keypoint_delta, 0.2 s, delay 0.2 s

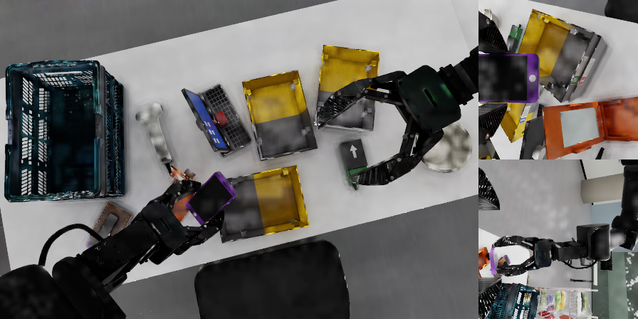R 126 455 62, -84 26 -48, -49 0 87, 78. L -65 634 -6, 50 79 36, -64 6 77, 60. Camera 853, -1 99 12, 100 1 0

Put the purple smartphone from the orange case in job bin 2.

R500499501496499505501499497 L525476502555472481499477542
